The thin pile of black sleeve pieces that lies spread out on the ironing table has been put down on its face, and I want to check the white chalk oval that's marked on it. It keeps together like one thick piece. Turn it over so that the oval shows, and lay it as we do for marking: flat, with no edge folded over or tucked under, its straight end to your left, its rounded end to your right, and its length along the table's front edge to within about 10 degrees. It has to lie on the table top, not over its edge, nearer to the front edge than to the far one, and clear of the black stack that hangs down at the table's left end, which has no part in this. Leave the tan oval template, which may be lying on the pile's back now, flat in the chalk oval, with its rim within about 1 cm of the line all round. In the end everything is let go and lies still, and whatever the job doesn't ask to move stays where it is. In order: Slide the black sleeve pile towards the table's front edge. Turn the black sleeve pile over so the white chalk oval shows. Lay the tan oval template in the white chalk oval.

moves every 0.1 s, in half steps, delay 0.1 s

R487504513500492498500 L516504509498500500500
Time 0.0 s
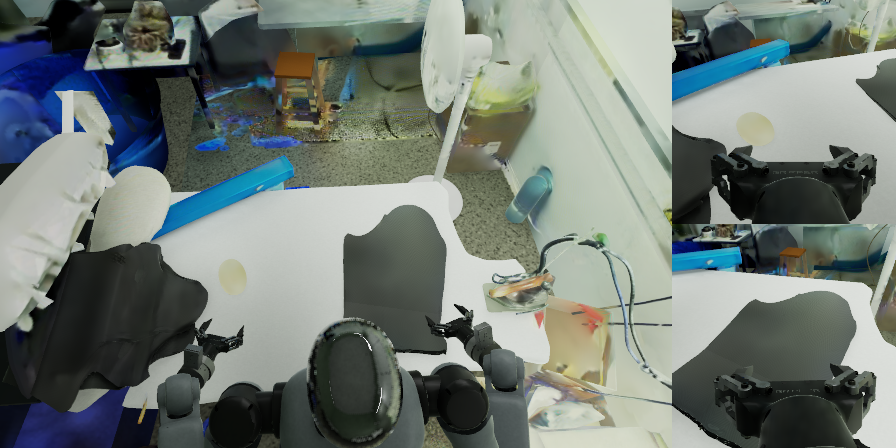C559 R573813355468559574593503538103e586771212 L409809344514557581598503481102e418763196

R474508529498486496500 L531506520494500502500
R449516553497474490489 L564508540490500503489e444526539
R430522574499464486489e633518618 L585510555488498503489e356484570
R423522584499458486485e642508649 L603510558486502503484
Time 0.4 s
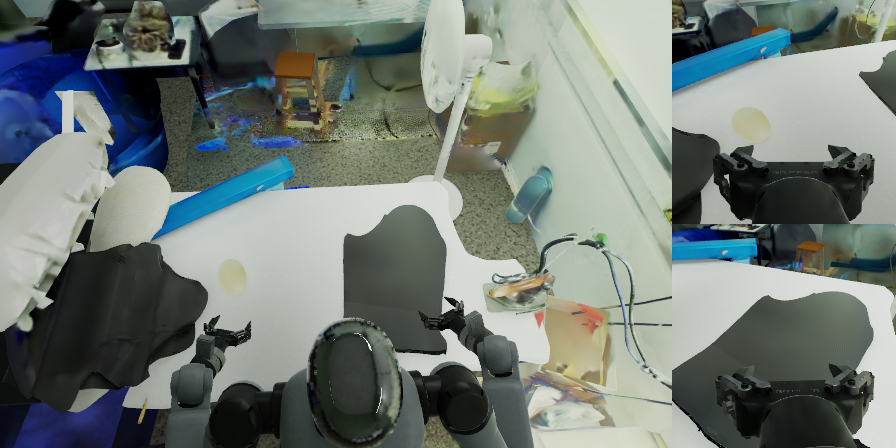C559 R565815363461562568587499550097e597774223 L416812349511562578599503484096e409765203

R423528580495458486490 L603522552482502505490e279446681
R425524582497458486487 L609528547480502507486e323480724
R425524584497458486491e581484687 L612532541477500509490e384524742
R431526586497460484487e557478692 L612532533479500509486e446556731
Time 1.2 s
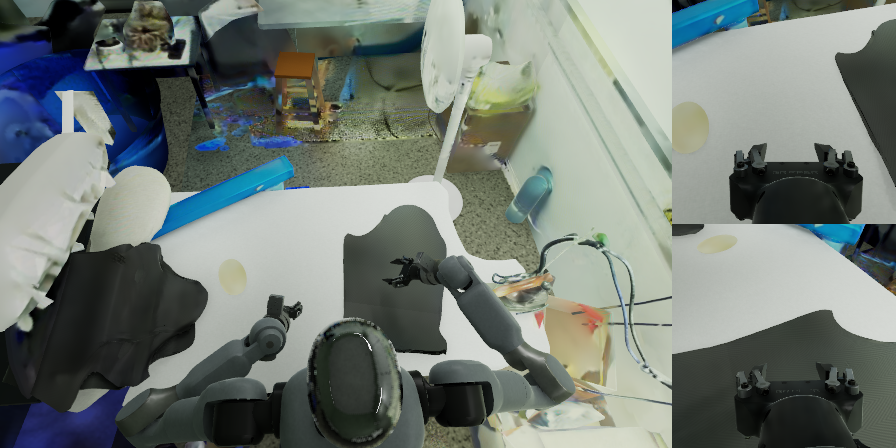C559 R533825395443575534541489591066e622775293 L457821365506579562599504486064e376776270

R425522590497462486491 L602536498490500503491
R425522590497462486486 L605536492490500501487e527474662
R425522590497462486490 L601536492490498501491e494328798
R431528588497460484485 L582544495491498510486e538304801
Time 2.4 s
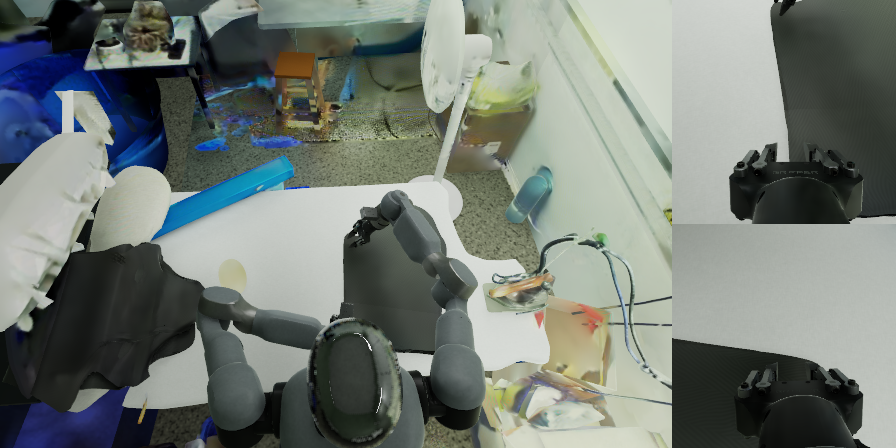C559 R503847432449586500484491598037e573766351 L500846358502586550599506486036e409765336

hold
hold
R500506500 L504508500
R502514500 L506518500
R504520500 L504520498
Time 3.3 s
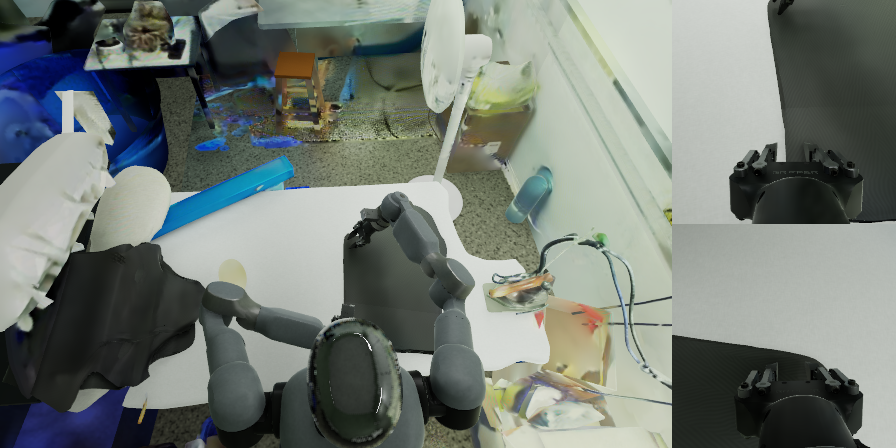C559 R504851433449586500484490598037e571766352 L501851359502586551599505486036e412762339

R500518498 L496514498
R502514498 L494510496e509480515
R502512498e502492504 L496508496e513472521
R502508498e504490504 L496506496
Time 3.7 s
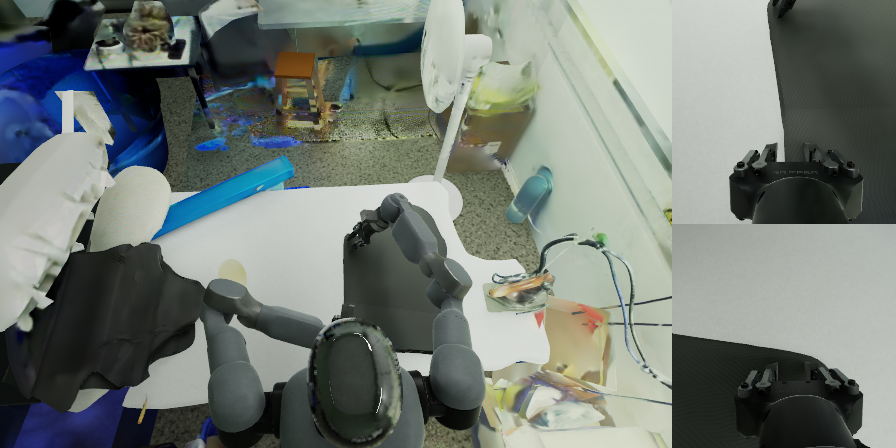C559 R503853433448586500484491598037e570766352 L501851359503586551599505487036e413761340

R506508496 L494506494
R506508496 L494506494
R506506496 L494504494498500502464e509476517
R506506496 L494504494498500502464e513470519
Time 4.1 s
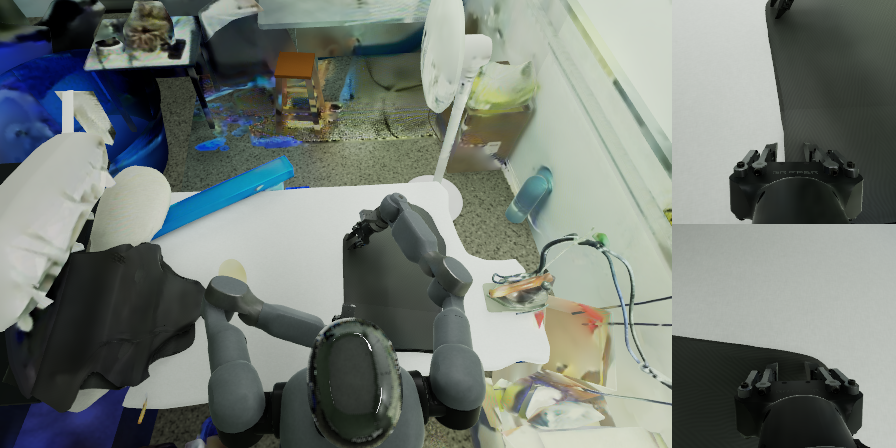C559 R503853434448586500484490598037e570765353 L501851359503586551599505486030e414759342

R506506496 L490504495500500502476
R508506496 L498502494500502500491
R508506496 L498502494498502500491
R506506496 L498502494498500500491e513478515
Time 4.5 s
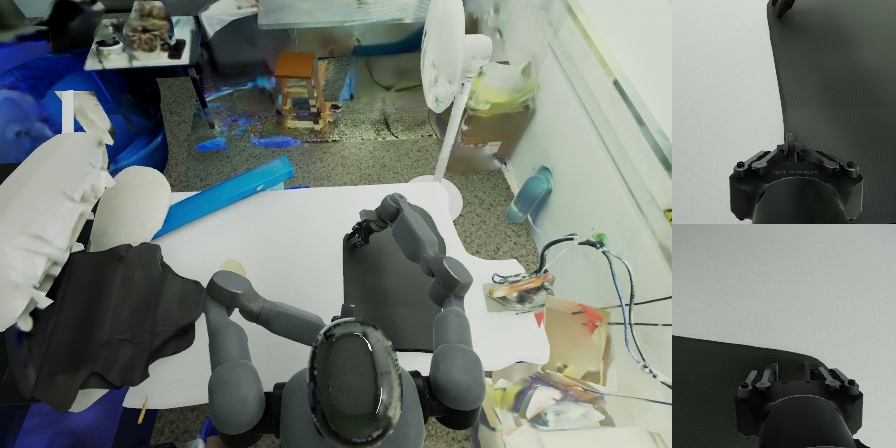C559 R503852433448586500484490598037e570765353 L501851359502586551599505486009e415755344

R506506496 L498502494e513478515
R506506496 L498502496
R504504498 L500504494
R504504498 L500504496
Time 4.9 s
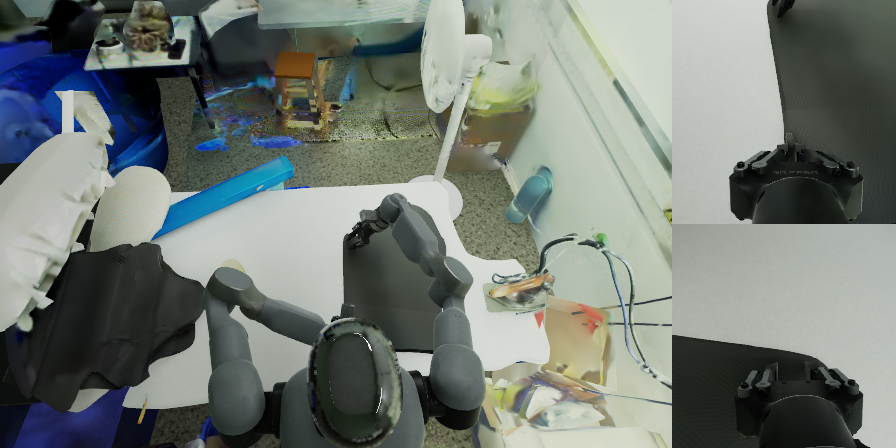C559 R503852433448586500484490598037e571765352 L500851359502586551599505486009e416753345

R504504498 L500504496
R504504498 L500504496
R504504498 L500504496
R504504498 L500504496
R504504498 L500506496
R504504498 L500506496
R504504498 L500504496
R504504498 L500504496
R504504498 L500504496
R504504498 L500506496
R504504498 L500506496
R504504498 L500506496
R504504498 L500504496
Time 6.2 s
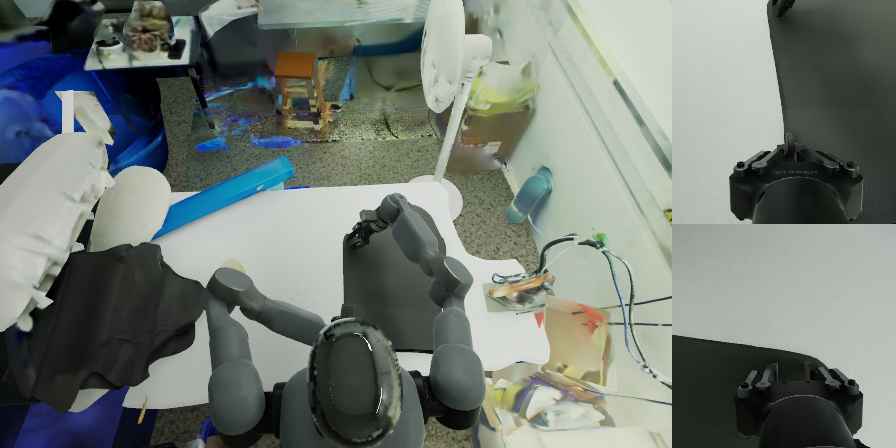C559 R503853433449586500484490598037e571765352 L500852359502586551599505487009e416753345

R504504498 L500504496
R504504498 L500504496
R504504498 L500504496
R504504498 L500488498494500502491
R504504498 L500472500488500501491
R504502498 L502438508482500501491
R504502498 L503414514476500501491
R504502500 L506402530476500499491e485408519
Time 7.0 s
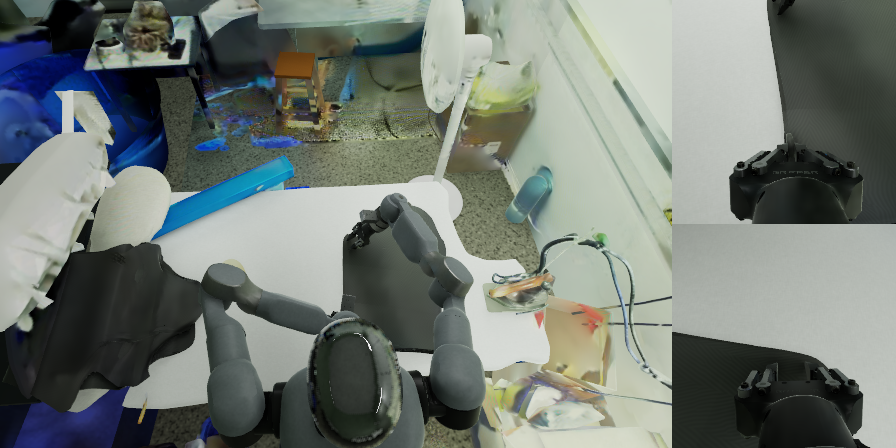C559 R503852433449586500484491598037e571765352 L500844359501591541599506485009e414747346

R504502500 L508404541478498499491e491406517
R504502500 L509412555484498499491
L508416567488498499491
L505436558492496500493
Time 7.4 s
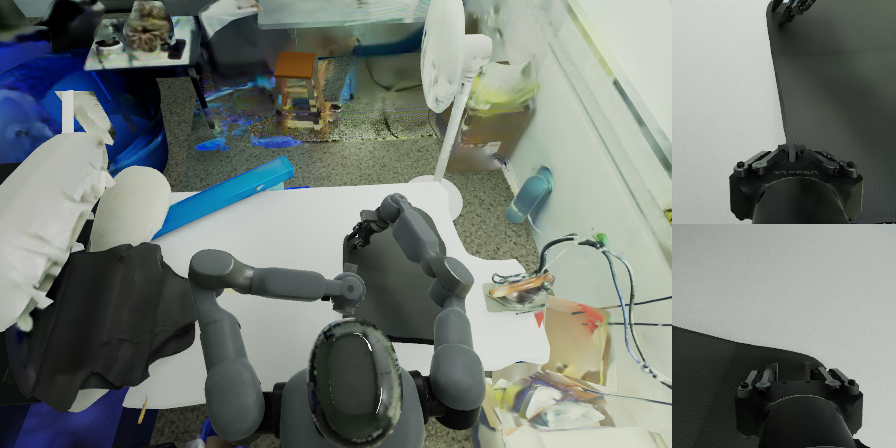C559 R503852433449586500484491598037e571765352 L501826366501597524598504483004e411733349

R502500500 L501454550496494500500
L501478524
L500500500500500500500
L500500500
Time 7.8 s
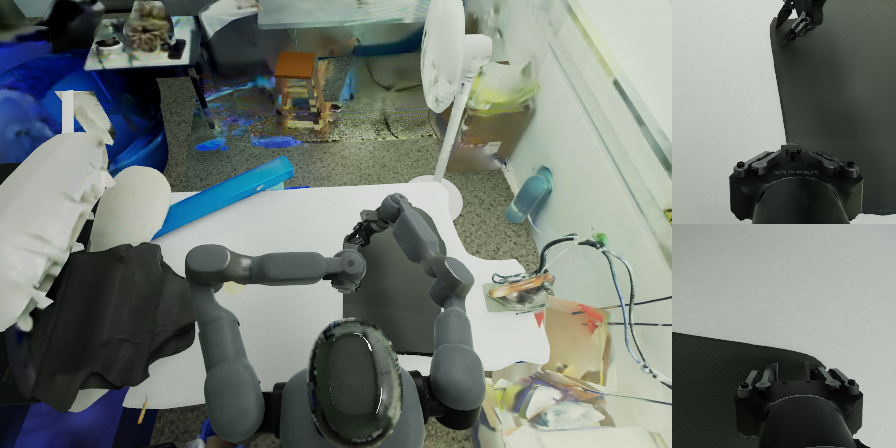C559 R503852433449586500484491598037e571765352 L501819372500598521599503484000e411728349

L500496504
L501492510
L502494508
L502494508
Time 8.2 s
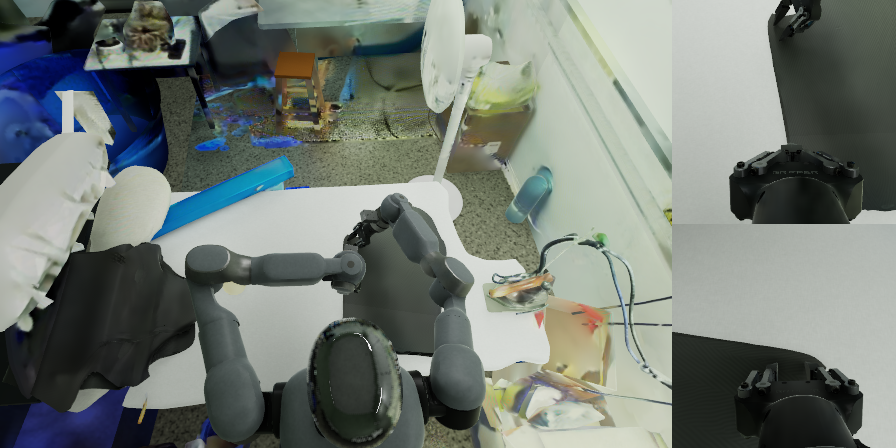C559 R503852433449586500484491598037e571765352 L501820372500598520598503482000e411729349

L502518492514492499536
R500502500 L502546474526488498536
L501570446522492499528
L503568448520494499509
L500562458522494499500e541510514
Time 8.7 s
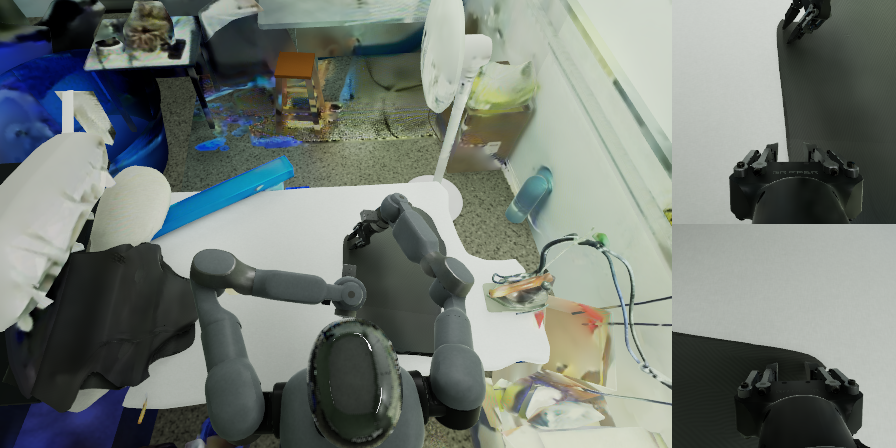C559 R503852433449586500484491598037e571765352 L501829368499593537599504491034e413734349

L500538470512498501500e537484516
L499528482508500500500
L498534492512496499500
L499546478510496501500
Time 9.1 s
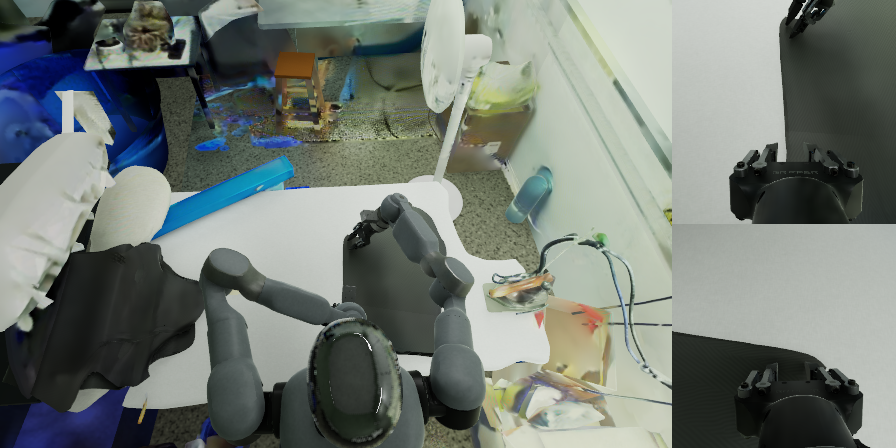C559 R504853433449586500484491598037e571765352 L501838363499589546600504494035e419736351

L499536484508496500500e538508508
L498524494e528496508
Re504490506 L496520502
Re504488506 L498522504
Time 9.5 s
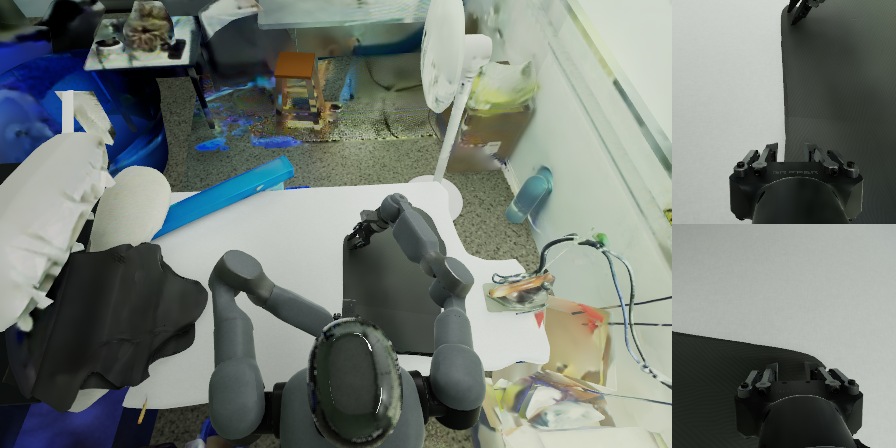C559 R503853433449586500484491598037e571765352 L500845359498587549600505496035e424740352

R502500500 L500522500504498500500
R500498500 L500520500
L498518500
R500496500 L498516504
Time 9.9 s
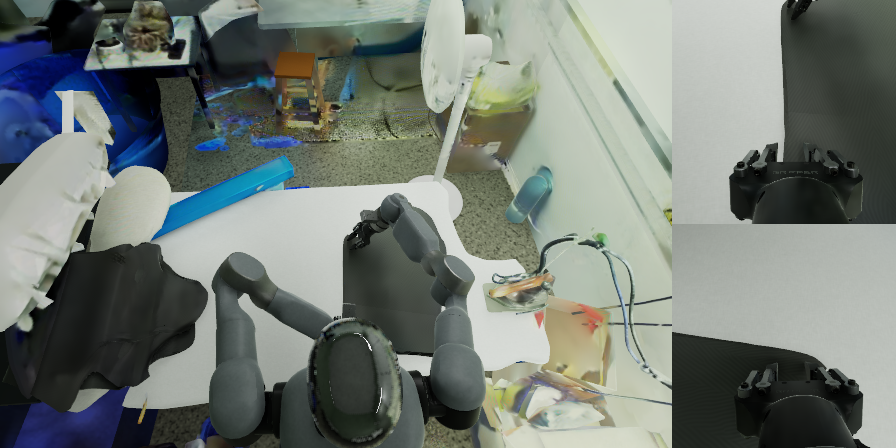C559 R503853433449586500484491598037e572764353 L500849358498586551600505496035e425742352

R500496500 L500516504
R500496500 L500512502
R500496500 L500508502e498512496
R500496500 L498504502e496510496
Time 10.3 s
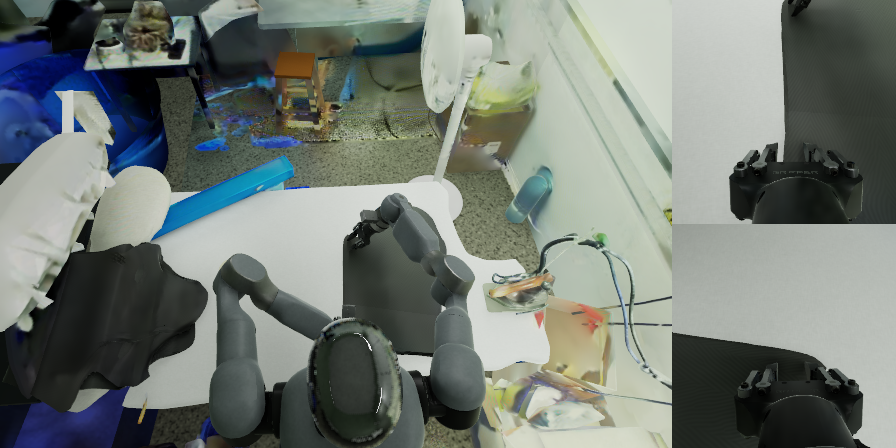C559 R503853433449586500484491598036e572763353 L500851359498586551600505496035e426744351

L498504500
L498502502
hold
hold
L498500502500500500465
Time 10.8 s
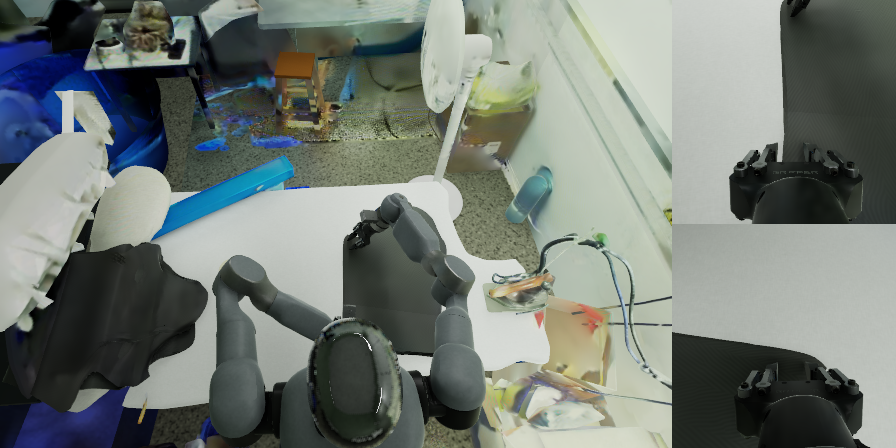C559 R503852433449586500484491598036e572763353 L501851359498586551600505496035e425745351

L498500502500500500465
R500500500 L494500502500498502477
L498500502500500502491
R498500500e500490506 L498498502500500500491
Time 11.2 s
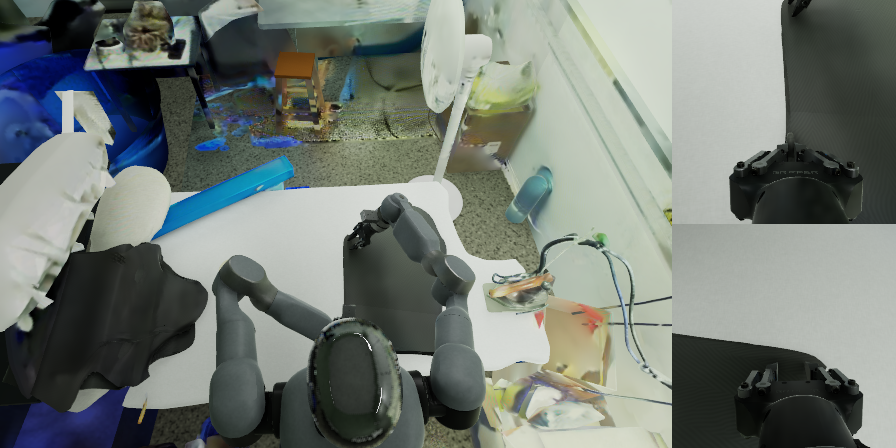C559 R504852433449586500484491598036e572763353 L501851359498586551600505496009e425745351

R498502500e500490506 L498500500500500500491
R502504502
hold
hold
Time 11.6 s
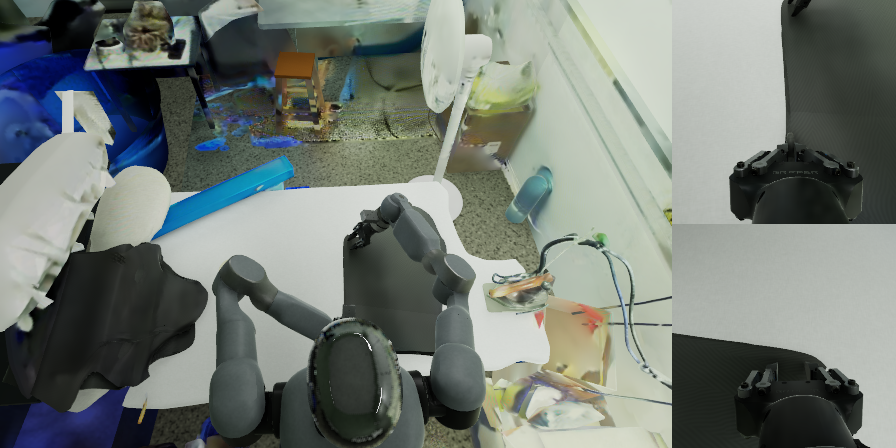C559 R504852433449586500484491598036e573762353 L500852359498586551600505496009e425745351

hold
L500502500
L500502500
L500502500
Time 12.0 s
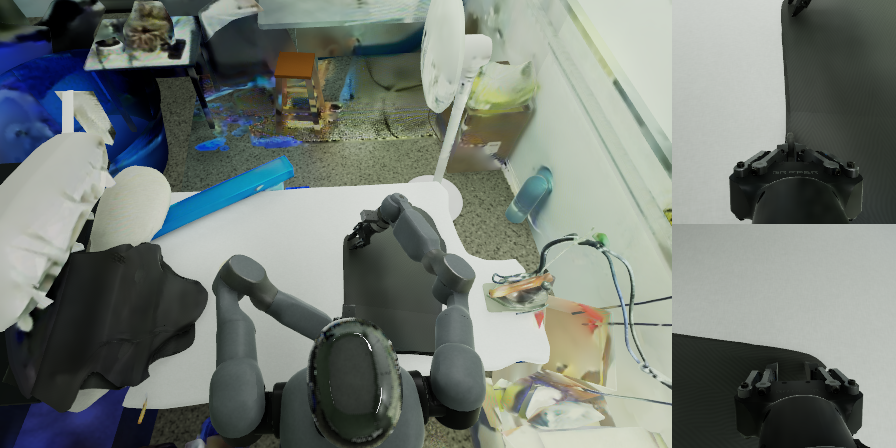C559 R504853433449586500484491598036e573762354 L500852359498586551600505496009e425745351

L500502500
L486502501500504500491
R500500500 L474500502500510500491
L452500505500518500491
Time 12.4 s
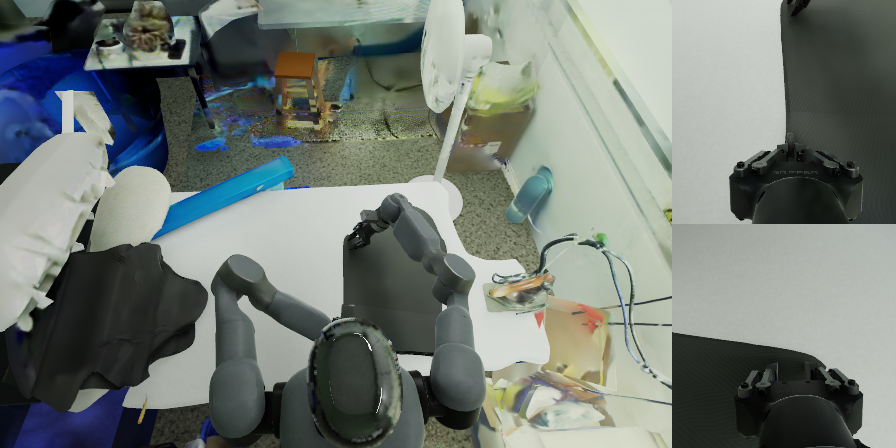C559 R504852433449586500484491598036e573762354 L499852359499586551600505494009e423743351

L437500508500524500491
R500500498 L427500514500528502491
L427500518500528502491
L441500515502520502491e426468466
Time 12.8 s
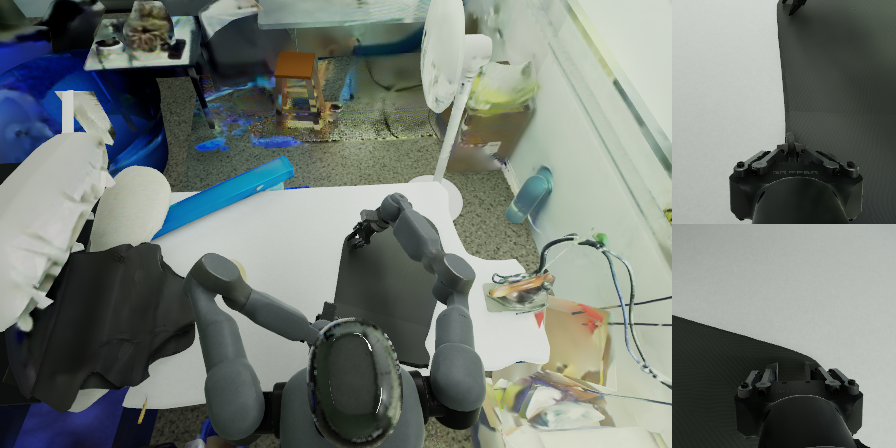C559 R504852433449586500484491598036e573762354 L487852361509586550597504475009e408735347

L441500521502520502491e426470462
L438500526500526500491
L440500525500520502491
R500500498 L444500531502520502491
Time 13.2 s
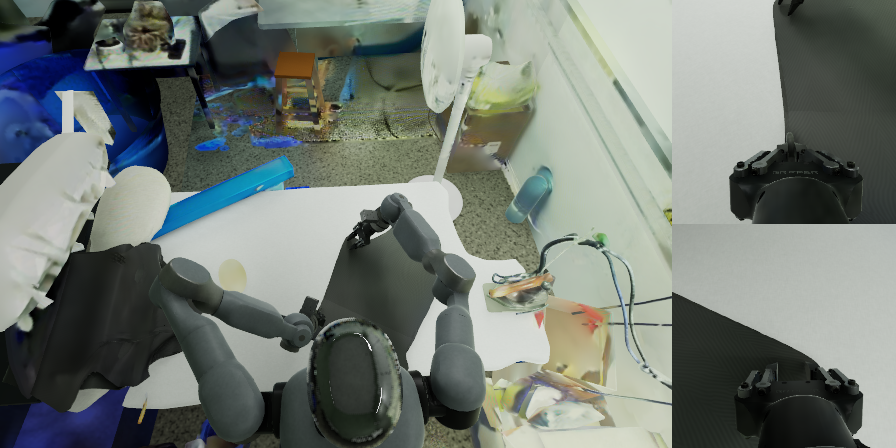C559 R503852433449586500484490598036e573762354 L476852365518586548591504459009e393726339

L440498541502526500491
L442500539502520502491e452472457
L443500545502518502491e460480462
L443498551502524500491
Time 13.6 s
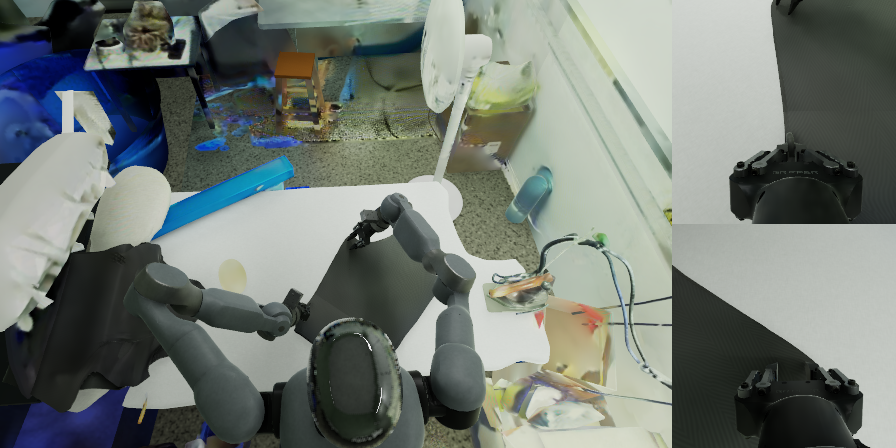C559 R504852433449586500484491598036e573762354 L466852370526586544582504444010e384719332

L443498551504518504491
L445498553504518504491
L447500557502526502491
L449500557502520502491e487492485
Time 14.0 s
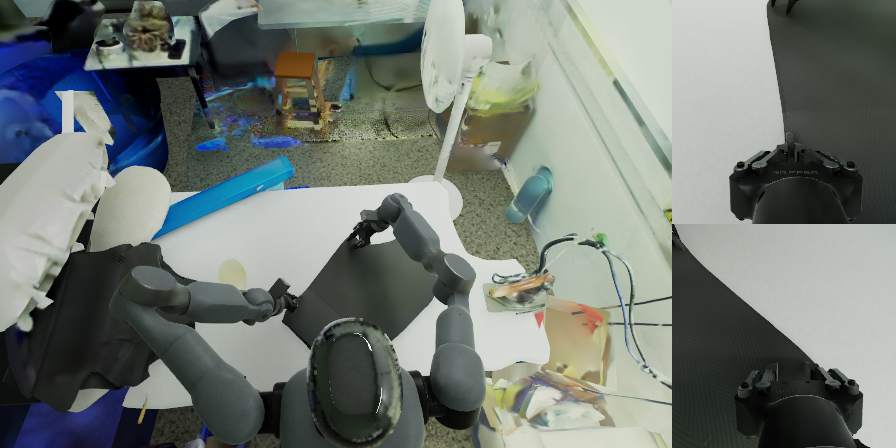C559 R504852433449586500484491598036e573762353 L457852377533586538571504430010e381714328

L448498561504518502491e491500489
L450498565504524500491
L454498561504520502491
L456498566504520504491
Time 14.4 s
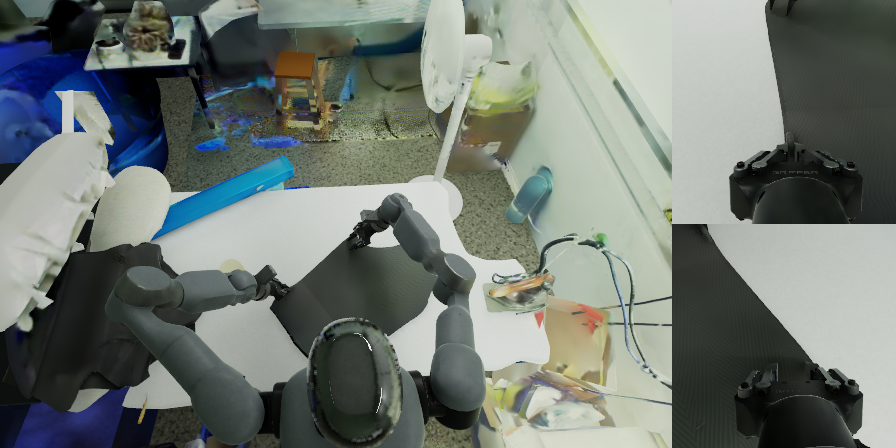C559 R504852433449586500484491598036e573762353 L449852387540586532558503419010e380713327

L460498570502526502491
L462498566504520502491e513514515
L466500566504520502491e515522517
L470500566502524500491
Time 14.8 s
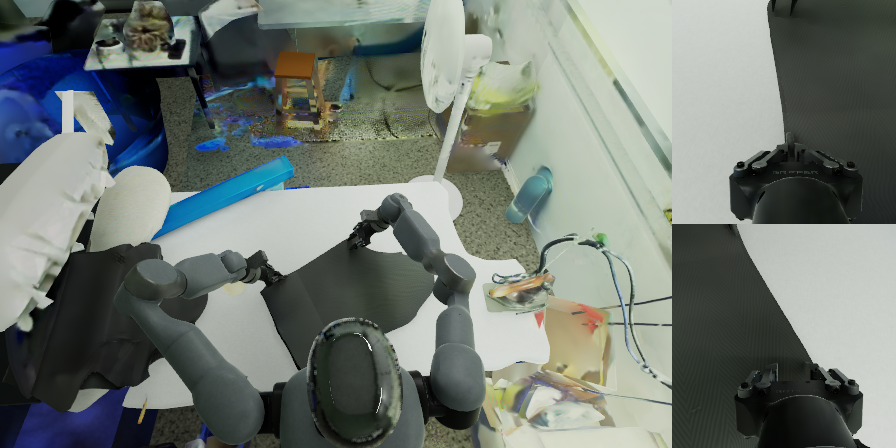C559 R504852433449586500484491598036e573762353 L443852398544586525544504410010e384714331

L470498568504520502491
L477498559504516502491
L481498551504514502491
L483498545504512502491
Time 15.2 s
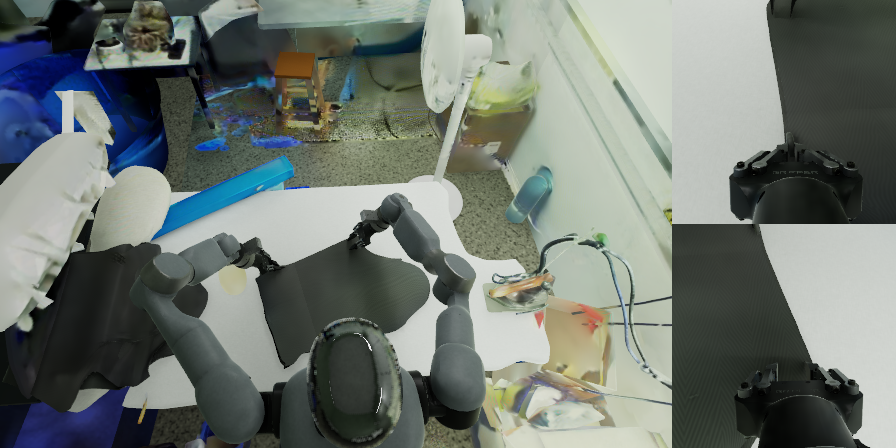C559 R504852433449586500484491598036e573762353 L439852408548586519530504405010e389718336

L486498537502510502491
L488498529502506502491
R500500502 L490498525502506502491e506518504
L493500520502506502491e504518502
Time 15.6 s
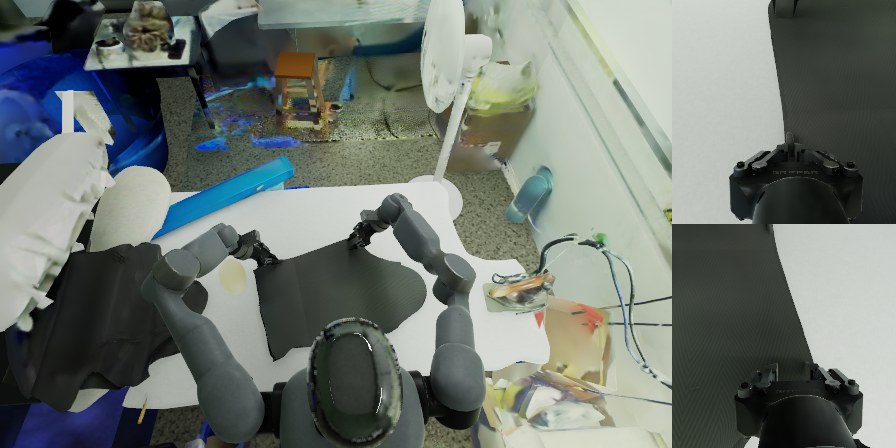C559 R504852433449586500484491598036e573762353 L437851414549586516523505403010e393721339

L493500520502504500491
L495500518502504500491
R502502502 L495498518502504502491
L495498518500506502491
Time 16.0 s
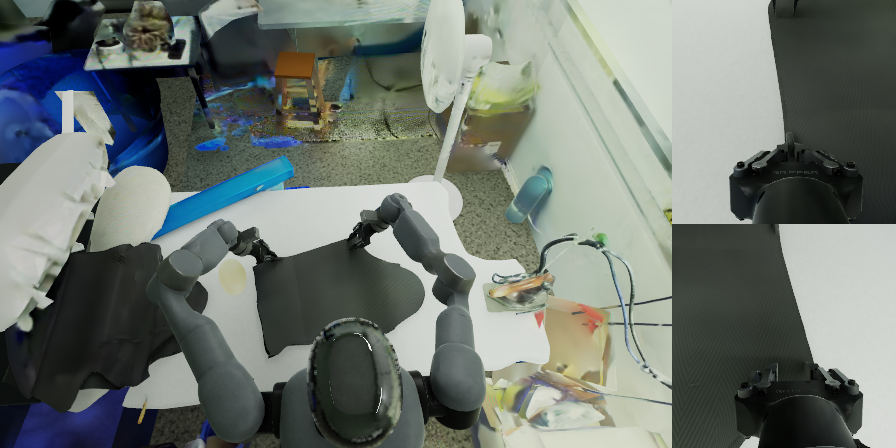C559 R503852433449586500484491598036e573762354 L437852416549586514520505402010e395724340

R502500500 L495498514
L496500508
L498500504
hold
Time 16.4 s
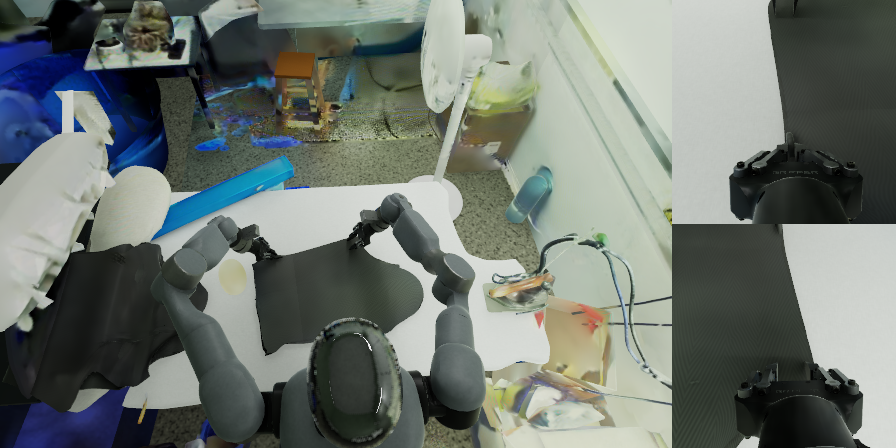C559 R503852433449586500484491598036e572762354 L436851418549586513518505402010e396725342

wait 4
R500502500
hold
hold
R498494504
R496488506
R491488514502500496500
R485492521
R479494521
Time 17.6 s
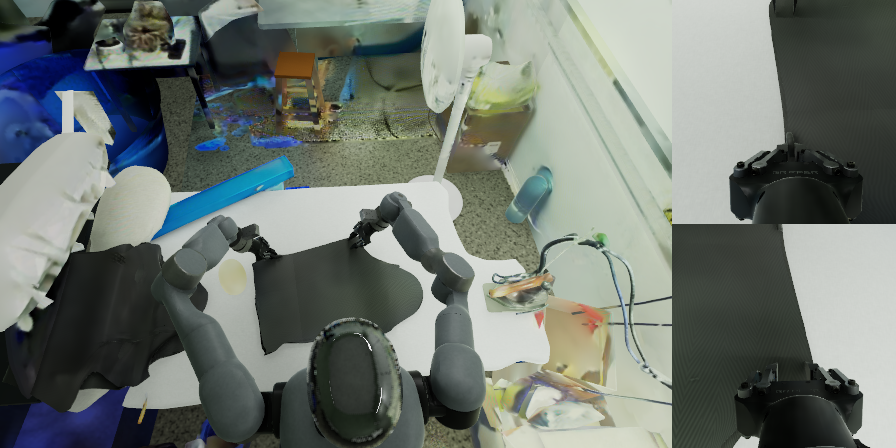C559 R504852434451587500484491598036e571761354 L436851419549586513518505402010e396726342

R483498517502498500500
R485496515 L504500496
R485494513 L504500496
R485496513504500500500 L504500496
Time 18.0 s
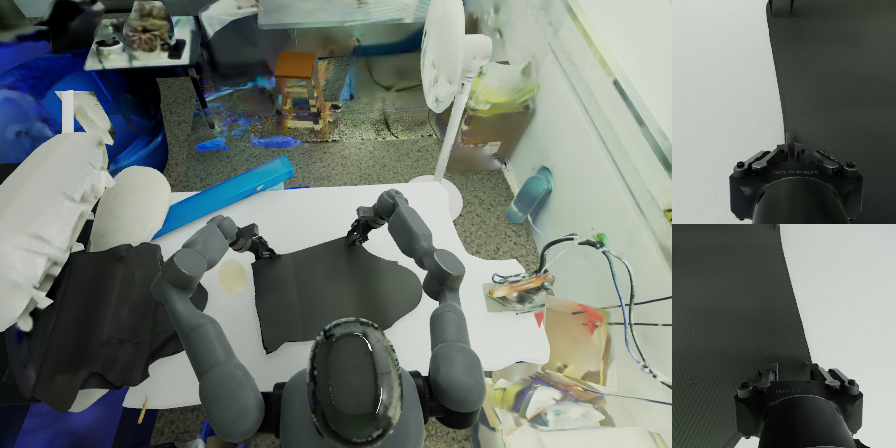C559 R502852437451587500483491598036e565760356 L435851419548586514518506402010e396726342

R485498513 L504500496
R485498511 L504500496
R488496507 L506500496
R488496505 L506500496
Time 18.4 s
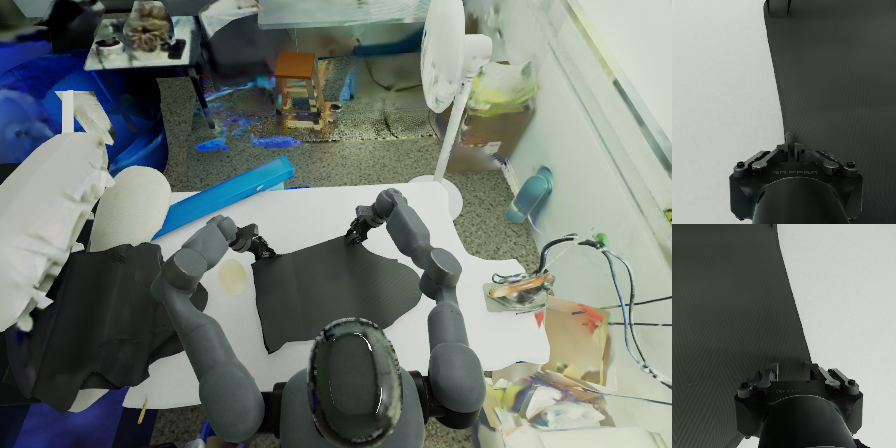C559 R502853438452588500483490598036e563759357 L435851419548586514518506402010e396726342

R488494505 L506500496
R488494503502500500464 L506500496
R488494503502500500464 L506500496
R492494502502500500476 L504500498
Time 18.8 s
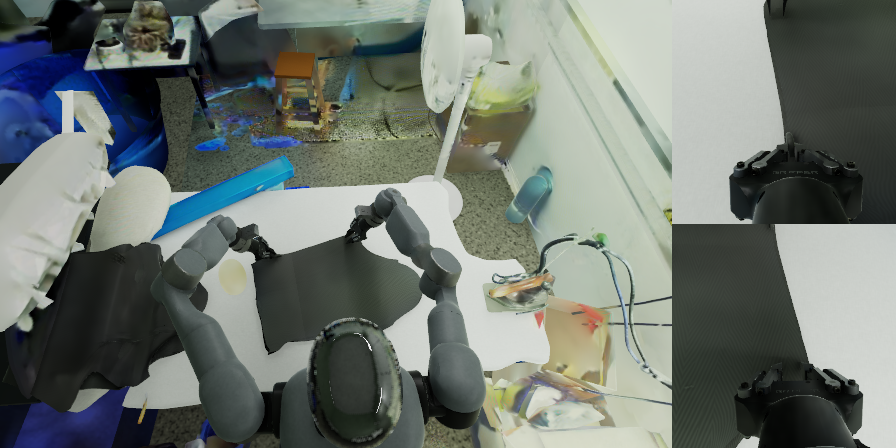C559 R501852438452588501484490598015e563759357 L436851419549586513518505402010e396726342

R494494502502498502495 L496500504
R498496502 L496500504
L496500504
R496496500 L496500504
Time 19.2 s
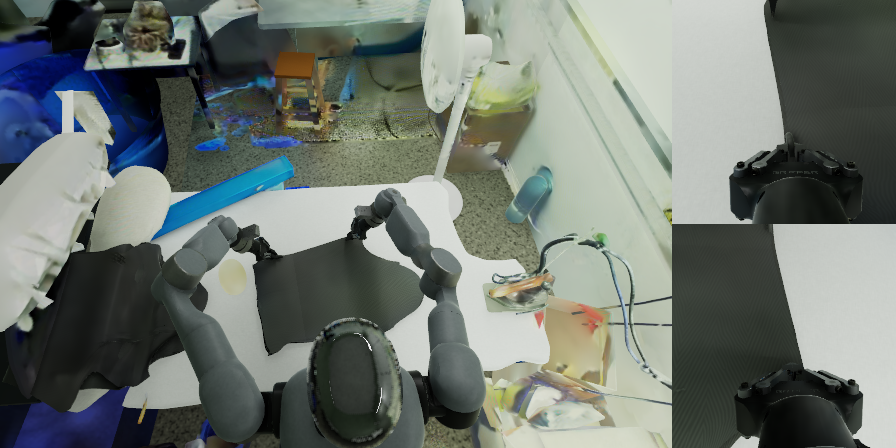C559 R501852438452588502483489598000e563759357 L436851418549586513517505402010e396726342

R496498500 L496500504
R498502502
R500506502
R500500500
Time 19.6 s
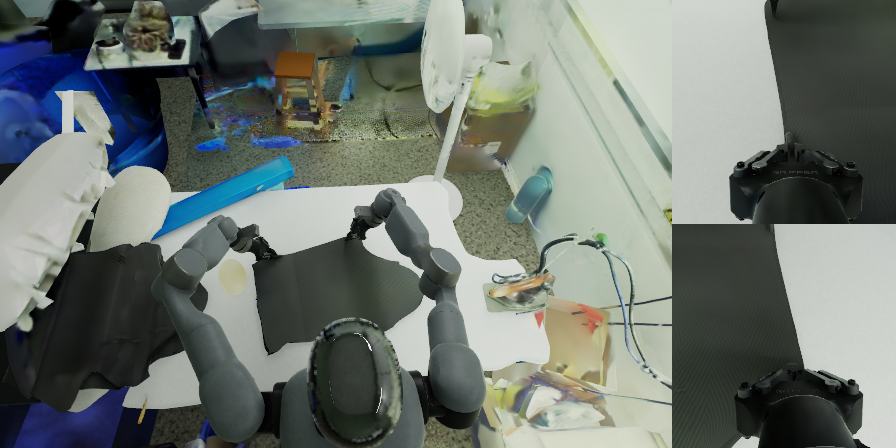C559 R500853438452587501483489598000e563759357 L436851419549586513517505402010e397726342

R500500500
hold
hold
hold
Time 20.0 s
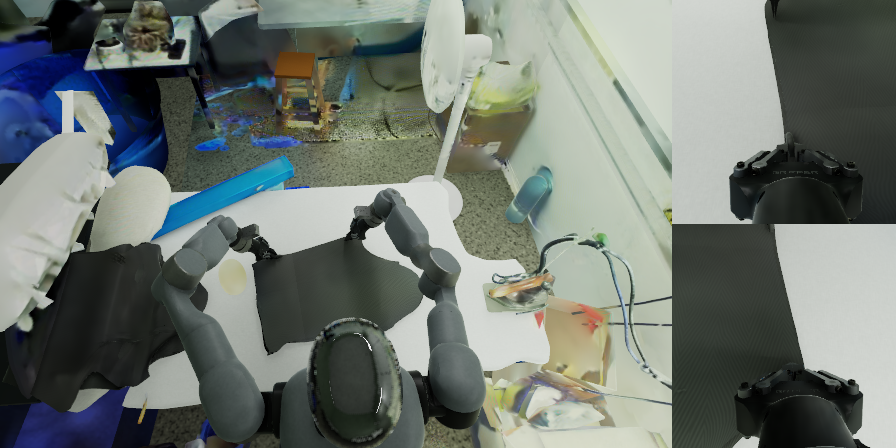C559 R500852438452587501483489598000e563759357 L436851419549586513517505402010e397726342

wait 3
R500492500500500500514
R500484500500500500506
R498480506500504498523
R495480514502506498519
R491484512502506498525
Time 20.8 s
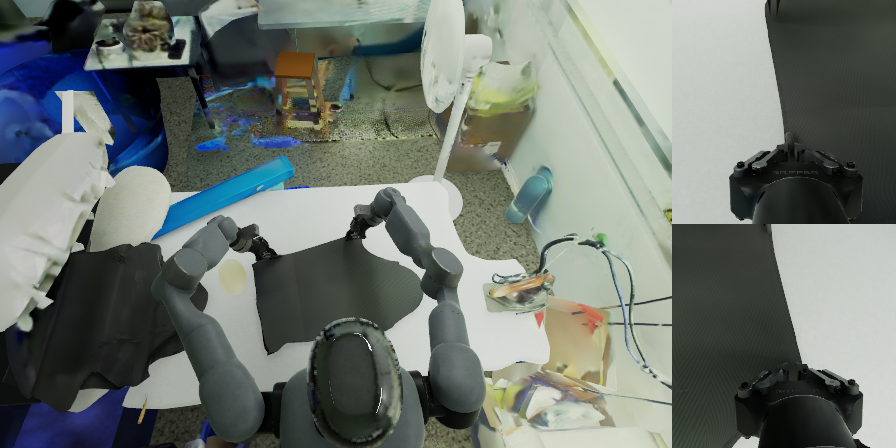C559 R500850439452588502485489598016e564759357 L436851419549586513517505402010e397726342

R495492510500506498515
R498494506500502498508
R498496504
hold
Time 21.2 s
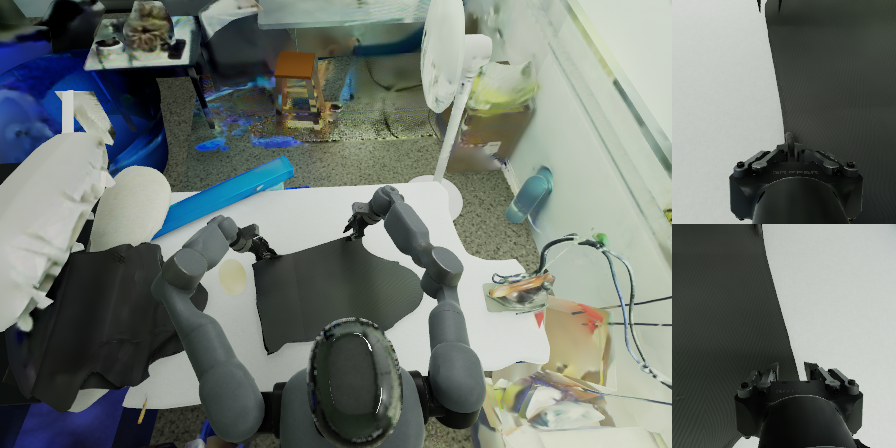C559 R499849440453588504488489599035e564758357 L436851419549586513517505402010e397726342

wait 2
R500504500
R500512502
R500516500
R500514500
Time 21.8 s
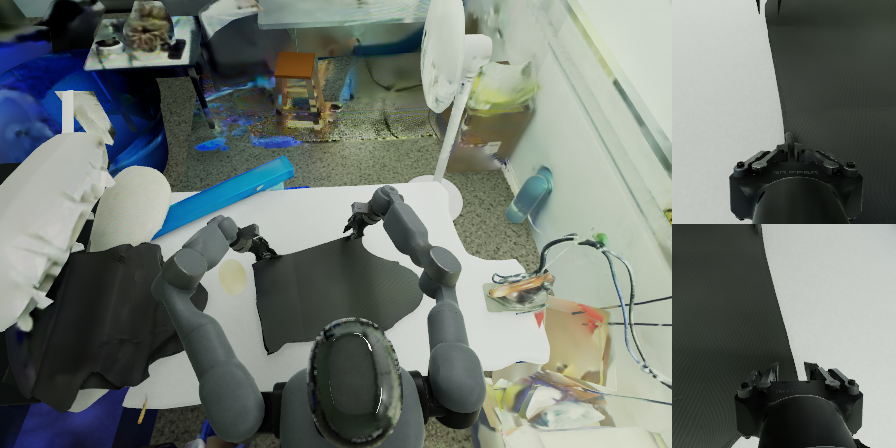C559 R499850441453588504488489599035e563758357 L436851419549586513517505402010e397726342

R500514498
R500514498
R500514496
R500512498
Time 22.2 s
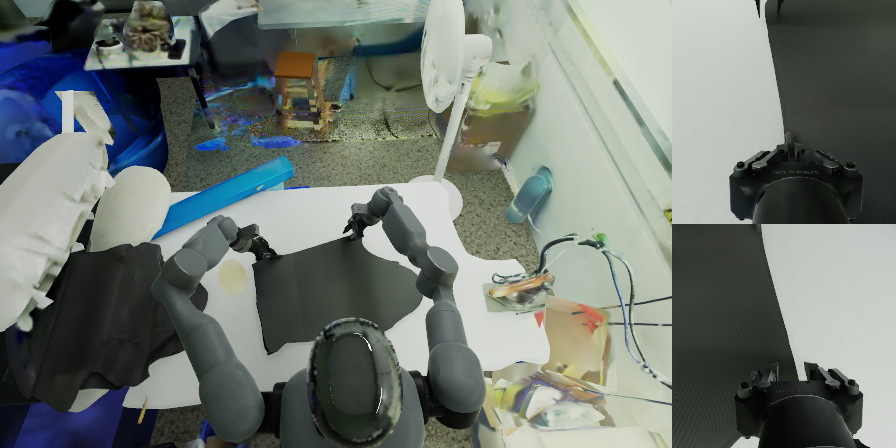C559 R499852441454588504488489599035e561758357 L436851419549586513517505402010e397726342

R500512498
R500510498
R502508496
R502506496500500500464
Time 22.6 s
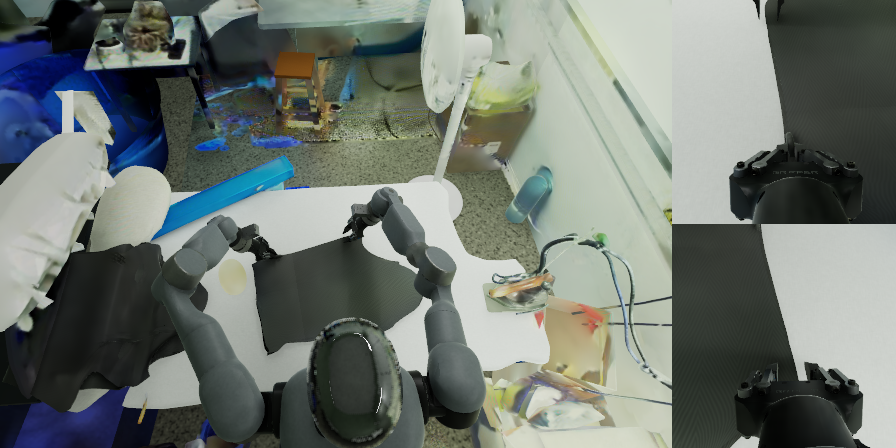C559 R499852441453588504487488599036e560759357 L436851419549586513517505402010e397726342

R502506496500500500464
R504508496500500500476
R504504498500500500491
R504504498500500500491
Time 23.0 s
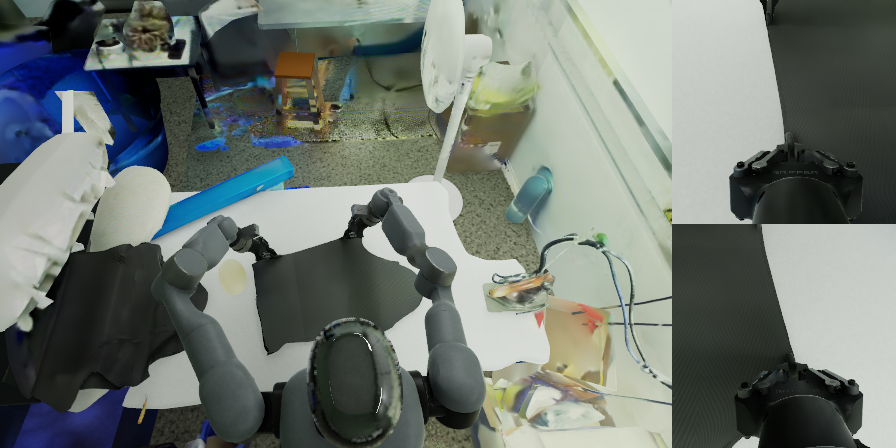C559 R499853441453588505487488598011e560759357 L436851419549586513517505402010e397726342

R504504498500500500491
R502502498
R502502498
R502504498
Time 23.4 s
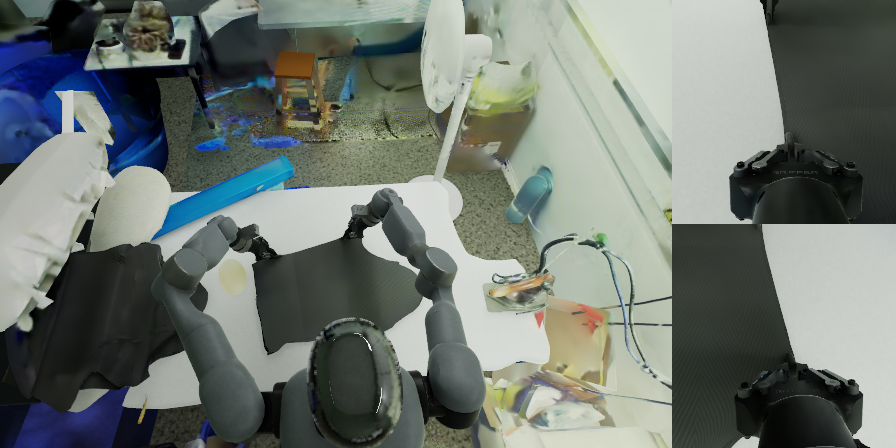C559 R499853441453588505487488598011e561759357 L436851419549586513517505402010e396726342

R502504498
R500500500
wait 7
R502480506504500500491 L502482508504498500491
R503460512506500502491 L501464516510498501491
R502418526512496505491 L502428532516496503491
